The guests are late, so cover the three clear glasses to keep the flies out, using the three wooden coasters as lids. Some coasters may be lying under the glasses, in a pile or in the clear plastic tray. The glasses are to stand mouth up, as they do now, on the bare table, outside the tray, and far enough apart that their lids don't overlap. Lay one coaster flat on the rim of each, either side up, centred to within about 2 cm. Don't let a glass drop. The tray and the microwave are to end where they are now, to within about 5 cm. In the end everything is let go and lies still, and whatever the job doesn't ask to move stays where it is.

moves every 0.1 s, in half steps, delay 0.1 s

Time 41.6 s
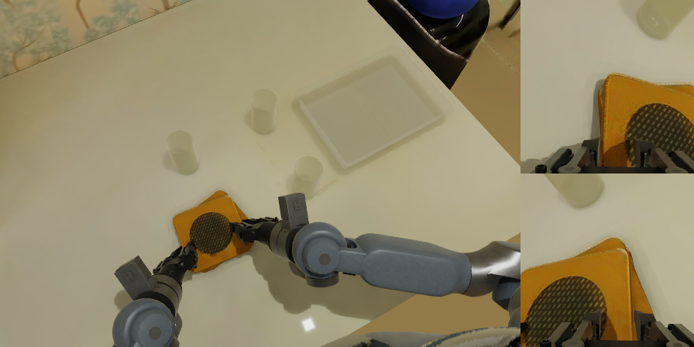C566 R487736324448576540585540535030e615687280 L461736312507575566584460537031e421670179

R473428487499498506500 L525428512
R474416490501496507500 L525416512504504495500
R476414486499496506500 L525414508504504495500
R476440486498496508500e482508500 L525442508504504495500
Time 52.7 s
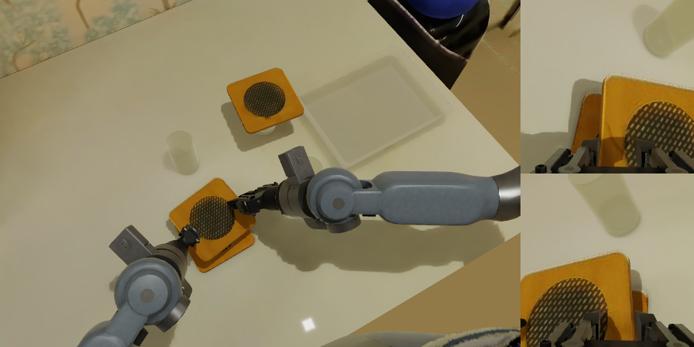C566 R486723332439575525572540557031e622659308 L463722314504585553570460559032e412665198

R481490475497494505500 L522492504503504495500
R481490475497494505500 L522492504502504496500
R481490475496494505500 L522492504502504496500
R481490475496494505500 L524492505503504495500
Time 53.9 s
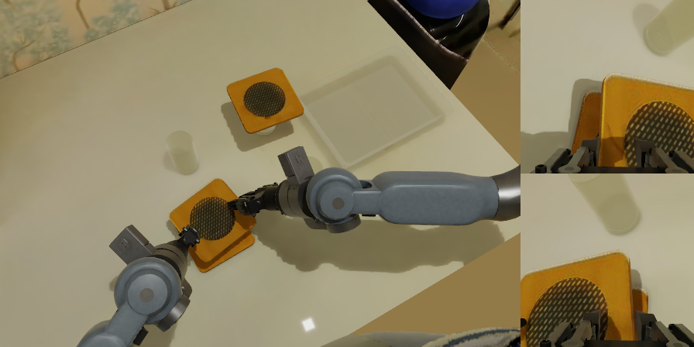C566 R486723332439575524572540557031e622659308 L463722314504585553570460559032e412665198

R480490477497494505500 L523492507503502495500
R481490475496496505500 L523492507503502495500
R477484482496496505500 L521484512503504495500
R475476488497494505500 L518478518503504495500
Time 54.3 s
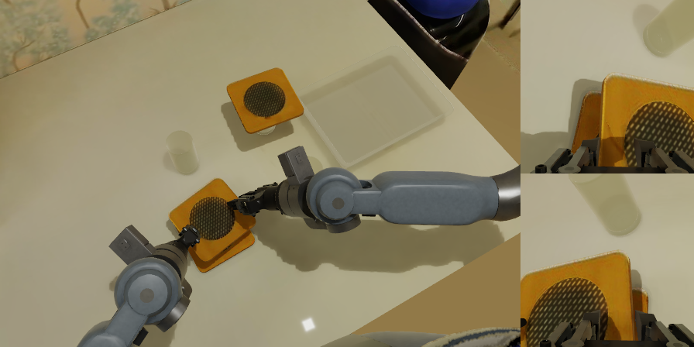C566 R486723332439575524572540556031e621658309 L463722314504585552570460559032e412665199

R467456504497494505500 L510460534504504495500
R462444515496494505500 L505448545504504495500
R454428531499496506500 L497432561504502495500
R453426537499496506500 L496428564
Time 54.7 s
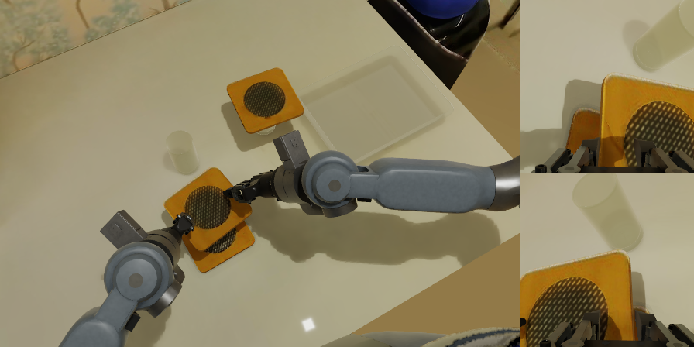C566 R483714339439576524572540556031e618656312 L460714321504585552570460559032e412665205

R450430545497494505500 L491434573504504495500
R447438550497494505500 L489442579504504495500
R445456555497496505500 L486460584e498484570
R443468559497496505500e449466537 L484474590e499480571
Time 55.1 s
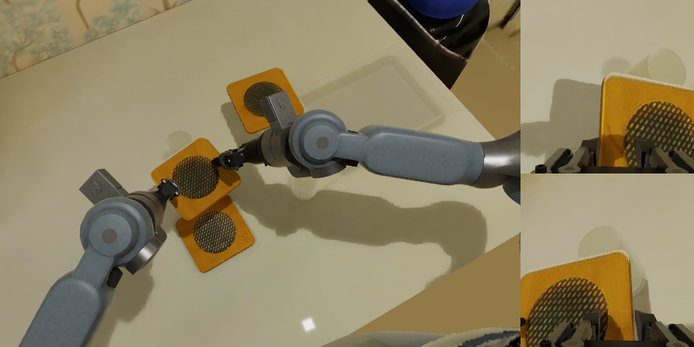C566 R476704353439575525572540557031e611652318 L454703335504585553570460559032e412664217

R442482561496494505500e447462537 L482486589
R440486564498494504500 L484492590
R449500555 L488504576
R456508545498496504500 L491512565
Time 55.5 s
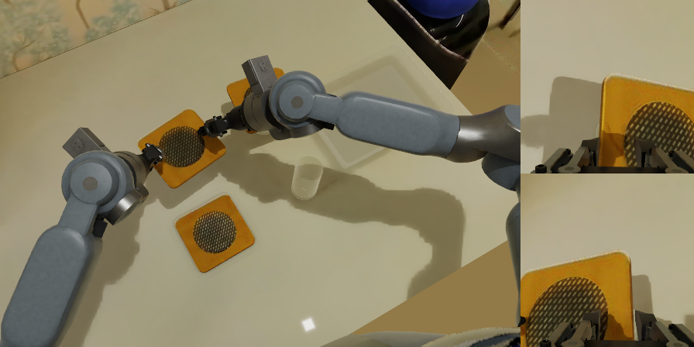C566 R468703369438575524571540557031e602647323 L446702351504584553570459559032e412661228

R471516519496496503500e474472517 L502520538e498484523
R481518502e489468514 L507522517e490482506
R488512492 L511518505
R491510491 L513514502
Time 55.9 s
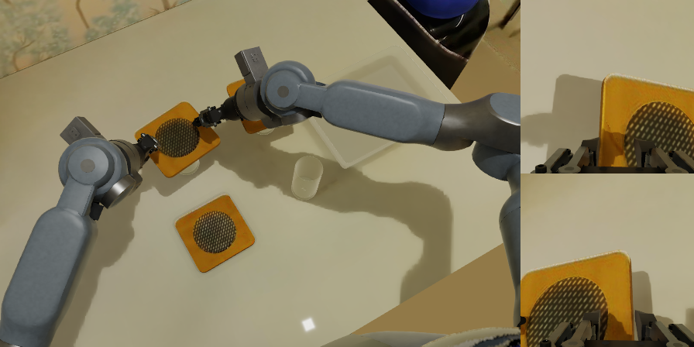C566 R466708374438575523571541557031e598643326 L444707356505584554570459558032e412659231

R489504490 L513508502
R490504489e497472510 L511506501
R489500490e497472510 L510502503e495490502
R490492493 L512500503e494490504
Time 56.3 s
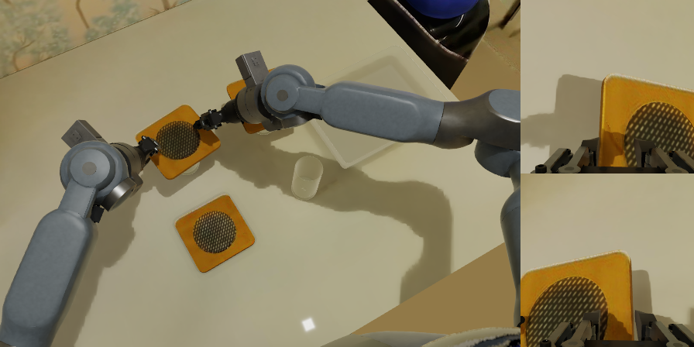C566 R466710374438575523571541557031e598641326 L444709355506584554570458558032e412659230

R490492493 L512496503
R491492491 L512496503
R491492491 L512498503
R491494491 L512498503
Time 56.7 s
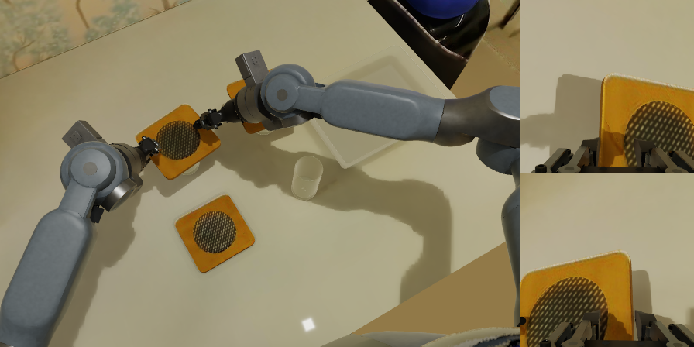C566 R466709374438575523571541557031e598640327 L444709355505584554570458558032e411658230

R491496491 L512498503
R493496492 L512498503
R495500496 L509502500
R499504497 L504504497
R504506500 L503508495
R507510503e504480506 L501508494
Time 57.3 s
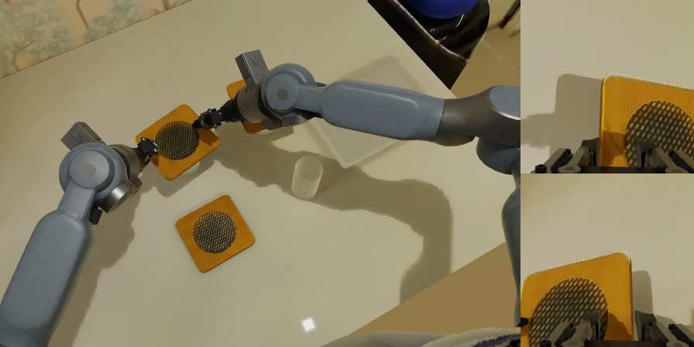C566 R466709373436574522569543558031e598640327 L443710355506584554570458558032e411658229

R514510509e505474507 L495506491
R518504518 L490502489
R525488526 L482488482e484478483
R531476528 L479474479e478470481
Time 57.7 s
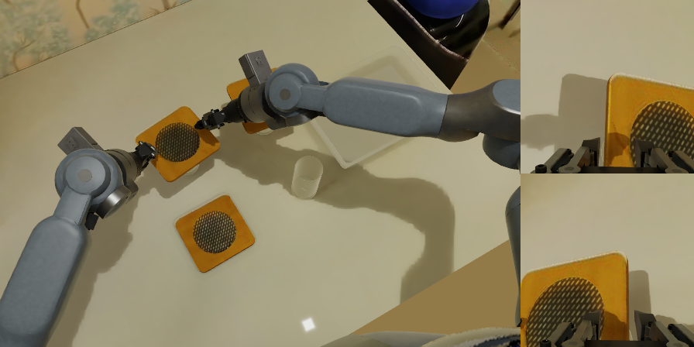C566 R468710374436574521569543558030e601636327 L442710352507584554570457557031e409657225

R536454484505508503500e549472495 L499478455501504503500
R539442437508514506500e572480484 L527492426499508502500
R541484396509512504500 L545512411498512499500
R539522386506510505500 L544516413500512500500
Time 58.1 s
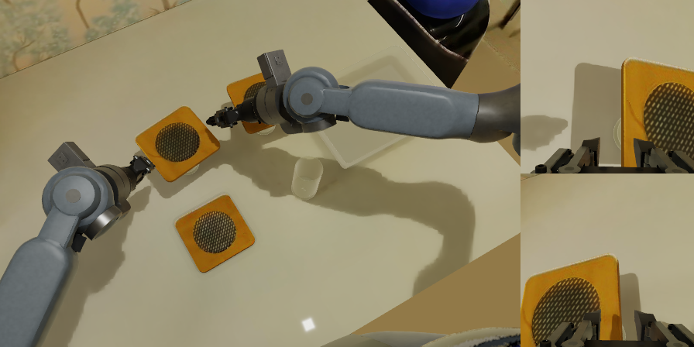C566 R476701367436570531573542554030e611635324 L444707340509584553572458555031e405652216

R543560387503508504500 L541532415500510500500
R541572400505508503500e543558461 L541540420500510500500
R544580404504508502500e536564457 L537556422498508499500
R542580403501508503500 L535564428498508499500e505504443
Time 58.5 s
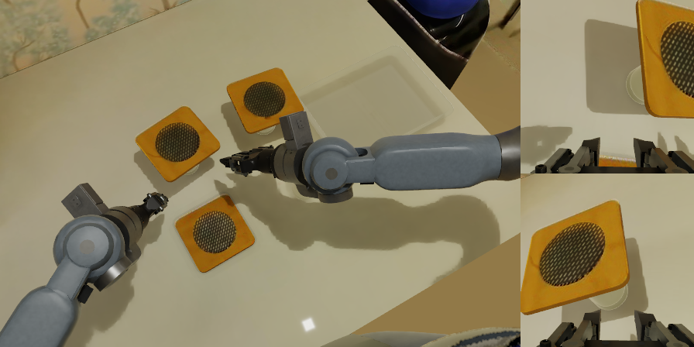C566 R484714347436567538575543551030e620643318 L451715324512584553575457550031e404650202

R541572415504510502500 L529566434498506499500e508506451
R539570419502508501500 L528562442498506499500
R531558435502506501500 L520550454
R528548451503506499500e513540468 L516542461498504499500
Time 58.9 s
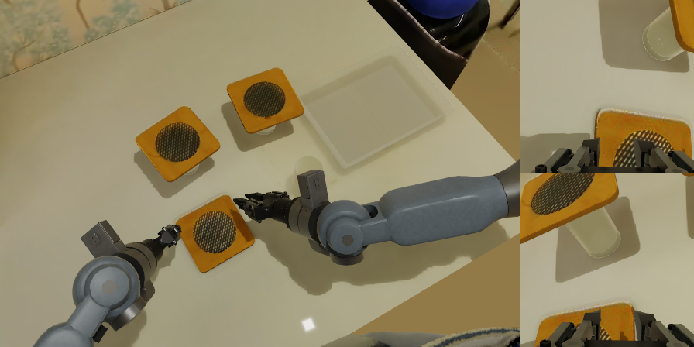C566 R491727330437564544577543548030e624652311 L456728312515584552577457547031e405650194

R520532467e510532474 L509528476
R513522477 L506518483
R506508496 L503508493
R506506501 L502504496
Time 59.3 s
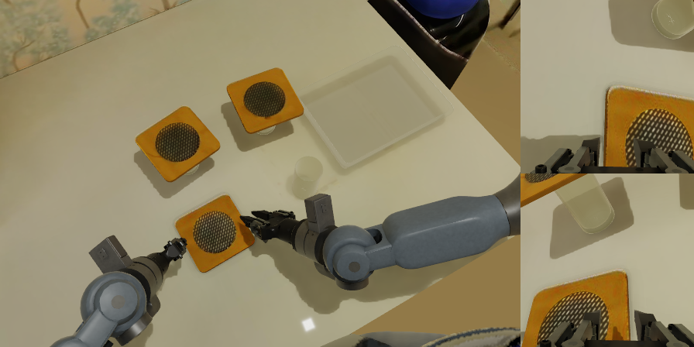C566 R493731326437564544577543547030e625656308 L457731310515584552578457546031e405650192

R505504503
R505504503
R505504503
R505504503
R503502504
R503502504
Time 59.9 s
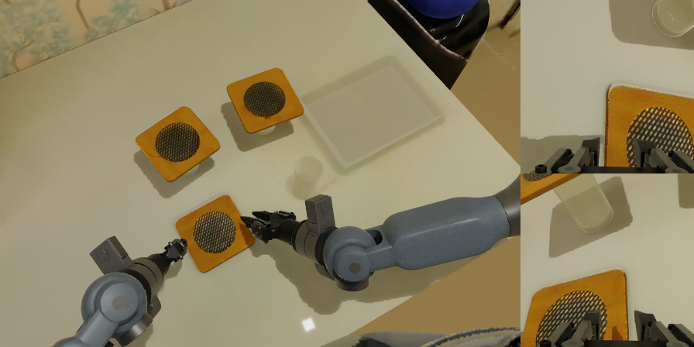C566 R493731326438564545577542547030e624656308 L457731310515584552578457546031e405650192

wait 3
R495516506500502500500 L502516501
R488532512 L504532502
R483540512 L506542501500502500500
R485540513 L503542504
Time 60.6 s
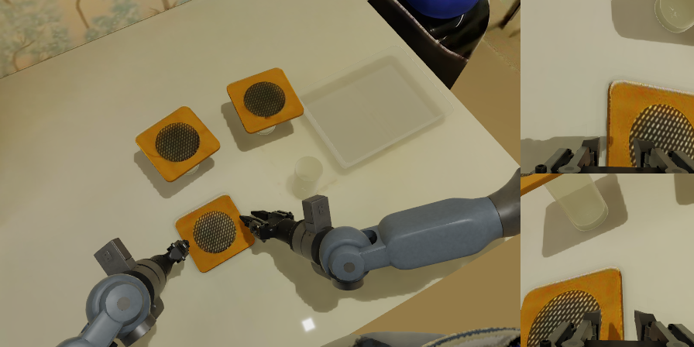C566 R491736329438564545578542546030e623658308 L458736310515584553578457545031e406652192

R488528506 L503530504
R490518497e493518492 L504518502
R486506491e491518491 L508506506
R481502489 L514504509
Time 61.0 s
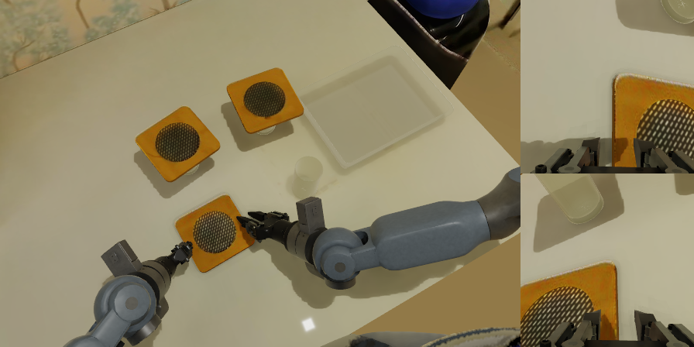C566 R489740329438564546578542546030e620662307 L460740311516584552578457545031e407655194

R481502489 L514500511
R481502489 L514500511
R485496490 L511496510
R486492489 L512492508
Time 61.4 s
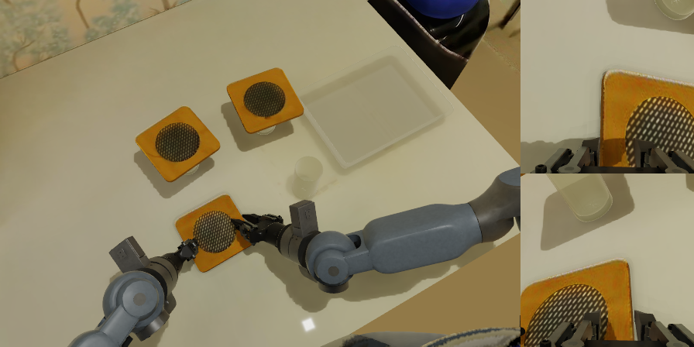C566 R487740328439564546579542546030e617663307 L462740313515584552579458545031e408657196

R485482486 L514480507
R483470485 L518468509e505510503
R477446487 L520446510e503506504
R476428486 L527434509
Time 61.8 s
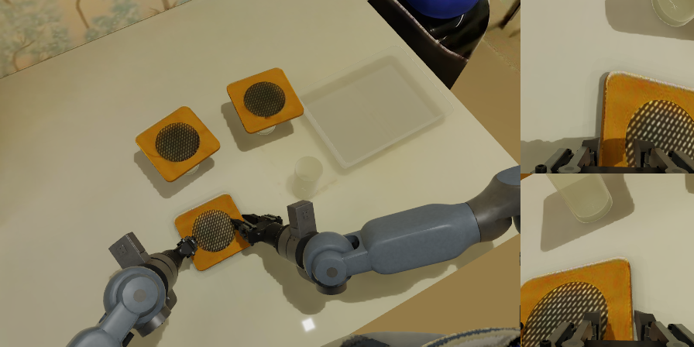C566 R487737327441566547580540545030e617663308 L461736313513585551578460547031e408657197

R476416486499496506500e506494501 L527424509
R476414484499496506500e507496499 L525420508502504496500
R479444479499496506500 L524448505502504496500
R479472479499494506500 L523474507504504495500
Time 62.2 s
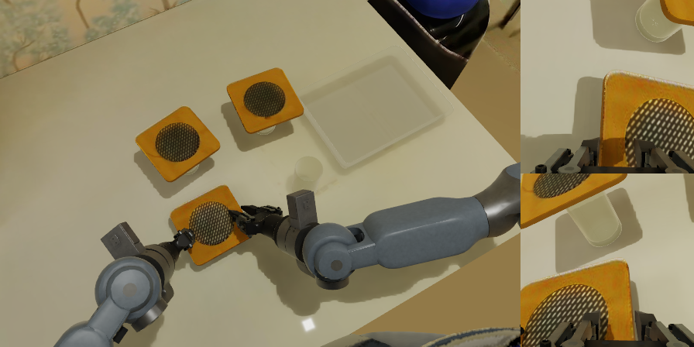C566 R486724329441565548580540544031e618662309 L461724314512585551578460548032e407656197

R481486480497494505500 L525488503503504495500
R481486480497494505500 L525490503503504495500
R481486480497494505500 L525490503503504495500
R479486479499494506500 L525490503503504495500
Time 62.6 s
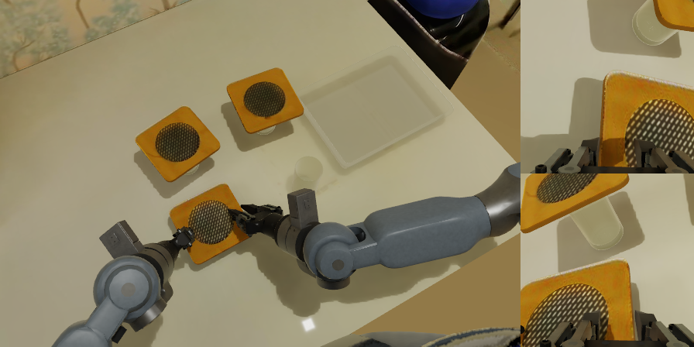C566 R487725328441565548580540544031e618661309 L462724314512585551578460548032e407655197

R479486479499494506500 L525490503503504495500
R479488479497494505500 L525490503503504495500
R479488479497494505500 L524490505503504495500
R479488479498494504500 L524490505503504495500
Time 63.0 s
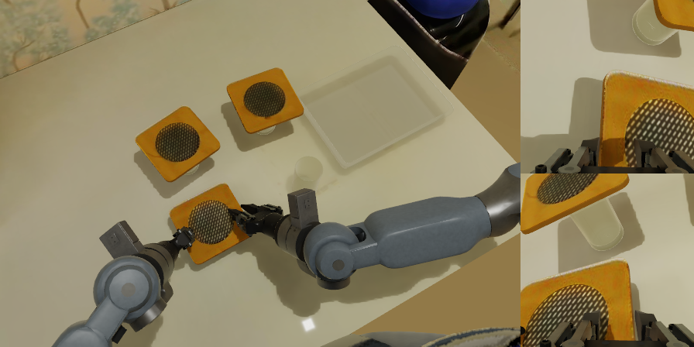C566 R486724328441565548580540544031e618661309 L462724314512585551578460548032e407656197

R479488479498494504500 L524488505503504495500
R488482483497494505500 L531484508503504495500
R494478488499494506500 L539480512503504495500
R513464500500494504500 L558466521504504495500
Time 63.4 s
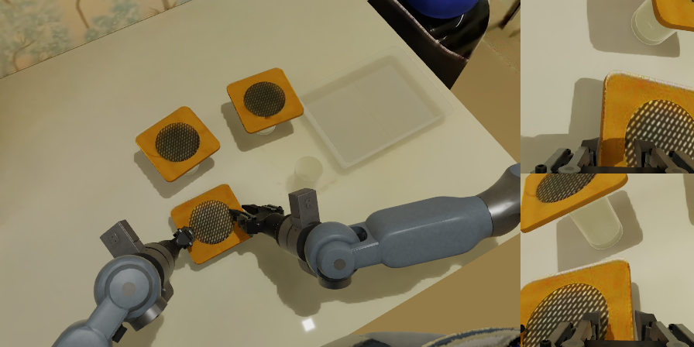C566 R489723329441565548580540544031e622658308 L464723315512585551579460547032e408658201

R528454507500494504500 L573458528503504495500
R541442517499496506500 L589448536503504495500
R547438518499494506500 L592444540503504495500
R548436521500494504500e571450468 L596442540503506495500
